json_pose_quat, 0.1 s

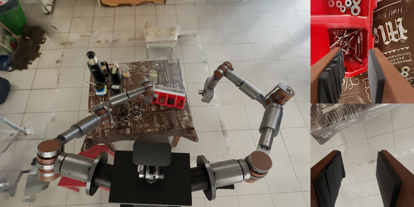R 524 -337 183, 2 5 -100, 99 -17 1, 30. L 560 27 89, 17 -13 -98, -97 16 -19, 21. Camera -128 -4 1332, 46 0 -89, 3 -100 2
{"right": {"position": [0.524, -0.337, 0.183], "rotation": [0.014, -0.764, -0.645, -0.022], "gripper": 0.030}, "left": {"position": [0.560, 0.027, 0.089], "rotation": [0.026, -0.638, 0.762, -0.106], "gripper": 0.021}}

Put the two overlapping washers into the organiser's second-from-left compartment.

{"right": {"rotation": [0.014, -0.764, -0.644, -0.022]}, "left": {"position": [0.559, 0.028, 0.091], "rotation": [0.024, -0.638, 0.762, -0.105]}}
